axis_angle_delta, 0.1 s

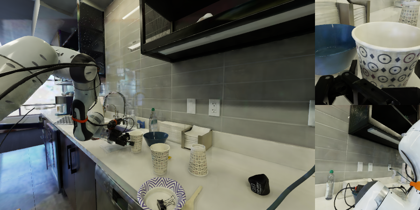R 584 148 61, 54 -82 -21, -83 -55 1, 83. Camera 118 -462 346, 73 68 -8, 68 -73 0

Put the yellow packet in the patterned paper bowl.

position: -0.4 0.9 0.1; rotation: 0.34 -0.90 0.27 0.2; gripper: 8.3
